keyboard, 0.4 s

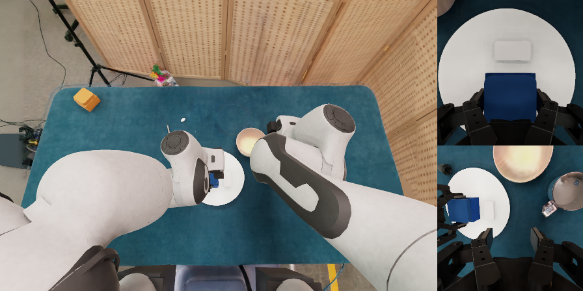R 145 703 212, -26 97 -1, 97 26 2, 52. L -28 825 214, 21 98 0, 2 0 -100, 63. Camera 869, 1 93 38, 100 -1 0

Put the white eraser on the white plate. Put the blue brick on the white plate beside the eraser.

L> x40
